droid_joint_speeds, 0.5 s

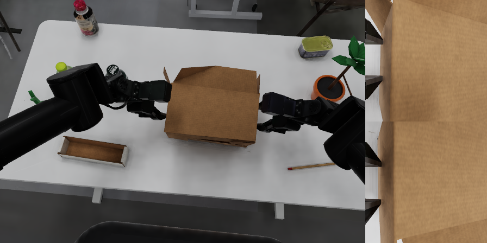R joints -44 -41 62 -72 -4 5 47, 523 -163 99, 22 55 -80, 97 -1 26, 45. L joints -48 38 -71 -77 10 13 -41, 516 113 97, 22 -55 -81, -97 -2 -25, 45. Camera 140 4 896, 39 6 -92, 15 -99 0

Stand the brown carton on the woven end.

[0.66, -0.45, 0.02, -0.73, 0.82, -0.09, -1.66, 0.58, 0.51, 0.42, -0.15, -0.72, -0.93, -0.01, 1.50, 0.58]
